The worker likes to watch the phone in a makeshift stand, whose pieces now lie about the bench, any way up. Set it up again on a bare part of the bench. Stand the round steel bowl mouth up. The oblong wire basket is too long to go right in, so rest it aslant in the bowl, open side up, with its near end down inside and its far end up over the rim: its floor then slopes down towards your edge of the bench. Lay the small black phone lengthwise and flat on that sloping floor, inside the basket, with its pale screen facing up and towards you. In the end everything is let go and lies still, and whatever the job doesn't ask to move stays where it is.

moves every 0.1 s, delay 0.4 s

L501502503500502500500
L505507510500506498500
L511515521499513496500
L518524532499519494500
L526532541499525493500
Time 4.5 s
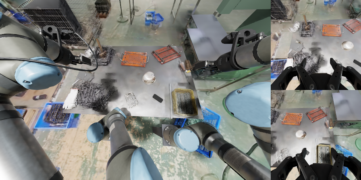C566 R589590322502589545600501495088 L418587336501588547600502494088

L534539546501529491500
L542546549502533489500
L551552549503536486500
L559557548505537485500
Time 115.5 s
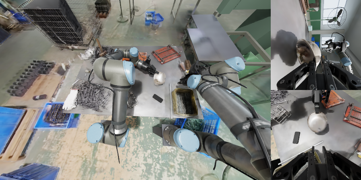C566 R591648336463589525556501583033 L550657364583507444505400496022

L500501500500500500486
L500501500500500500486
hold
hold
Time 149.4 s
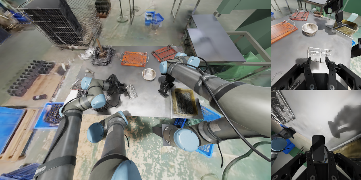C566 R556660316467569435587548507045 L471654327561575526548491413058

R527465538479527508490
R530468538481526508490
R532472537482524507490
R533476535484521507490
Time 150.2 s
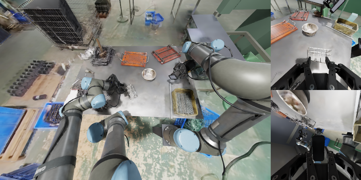C566 R573634341417523450555544429045 L471654327561575526548491413058

R512495510495506502490
R506498504498503501490
R502500501
hold
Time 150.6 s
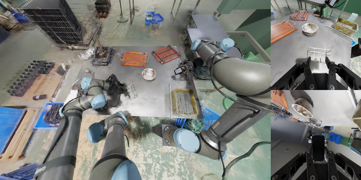C566 R583628351407511465537535414045 L471654327561575526548491413058

hold
hold
hold
L500501500498500500500
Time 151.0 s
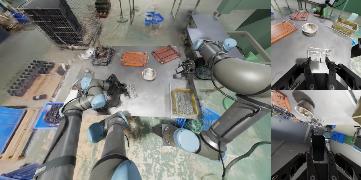C566 R585628352406509468533533412045 L471655327561575526548491413058

L500501499493500502500
L499501497487501504500
L499501496481501508500
L498501497476502511500
L497501499473502516500
L496501502472503521500
L497501506473503527500
L500500513475504531500
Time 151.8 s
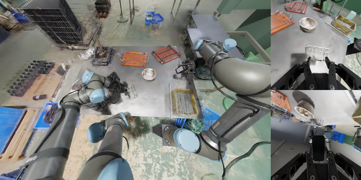C566 R585628352406509468533533412045 L471655326556582512548479415058

L503500519480504534500
L507499525486505536500
L513499529491506537500
L519498532496508536500
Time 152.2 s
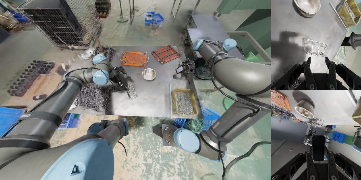C566 R585628352406509468533533412045 L469655327532592479554464423058

L524498532500509533500
L527498530504509528500
L527499526505508523500
L523500520505506517500
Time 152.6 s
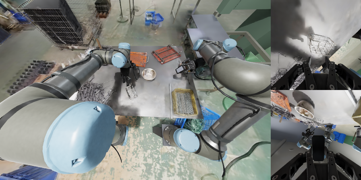C566 R585628352406509468533533412045 L472655337487591461562477425058

L515500512504504510500
L507500505502502504500
hold
hold
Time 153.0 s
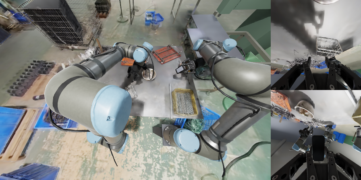C566 R585628352406509468533533412045 L482654347453582468558501418058

hold
hold
L499506500500500500485
L499512500500500500485
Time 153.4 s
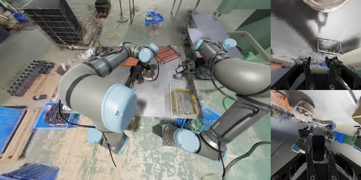C566 R585628352406509468533533412045 L485654349447580471555506417058

L499517499500500500485
L499517499
L499517499
L499517499
L498517499
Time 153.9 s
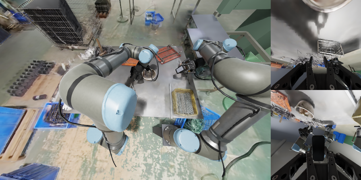C566 R585628352406509468533533412045 L484657349447580471555506417043

L498516499
L497516498499499499492
L496516498499499499492
L495516497500500499492
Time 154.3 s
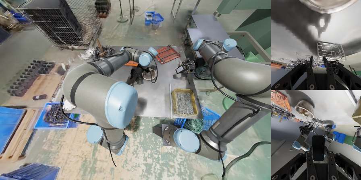C566 R585628352406509468533533412045 L484663349447580471555506417043

L495516497
L494516497
L495515498
L495516497
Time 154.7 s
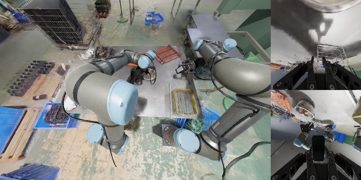C566 R585628352406509468533533412045 L483668349448580470556506417035

L496513498
L493513497
L492512497
L491512495
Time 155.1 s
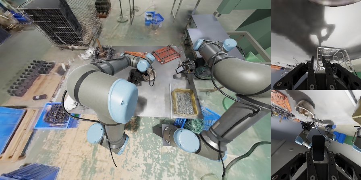C566 R585628352406509468533533412045 L482674348448580471555506417034

L493510496
L493510496
L495507498
L496505498
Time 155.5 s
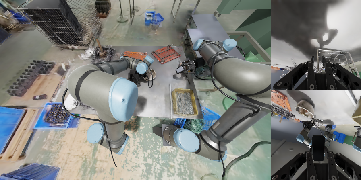C566 R585628352406509468533533412045 L480679346448580471555506417034

L497504499
L497503499499499500466
L498502499499499500466
L499500499500500500466
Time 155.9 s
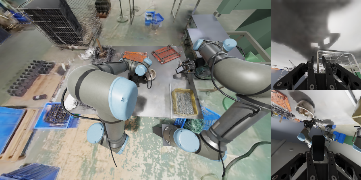C566 R585628352406509468533533412045 L478682345448580471555506417034

L500500500500500500482
hold
hold
hold
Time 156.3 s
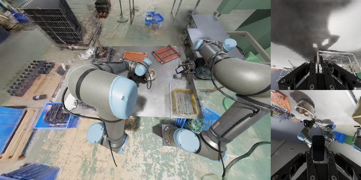C566 R585628352406509468533533412045 L477682345448580470556505417011

hold
hold
hold
hold
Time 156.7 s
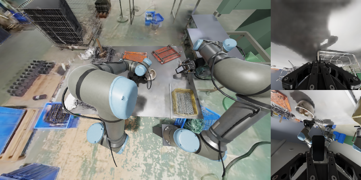C566 R585628352406509468533533412045 L477682345448580470556505417004

L500494500
L500488500
L500483500
L500482501
L500482501
L500488501
L500494500
hold
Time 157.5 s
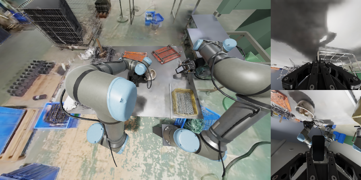C566 R585628352406509468533533412045 L477678345448580470556505417004

hold
hold
hold
hold
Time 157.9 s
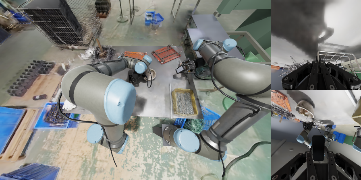C566 R585628352406509468533533412045 L477675345448580470556505417004

L505499503501500498497
L517494512502500491497
L535486525505501480497
L553474539508503470497
L566459550511506463497
L575441559515510460497
L577423563518514459497
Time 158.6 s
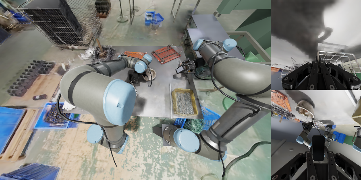C566 R585628352406509468533533412045 L481674347454584471556503417004

L574408560522517461497
L565400552523519464497
L553403540523518470497
L539418528519515478497
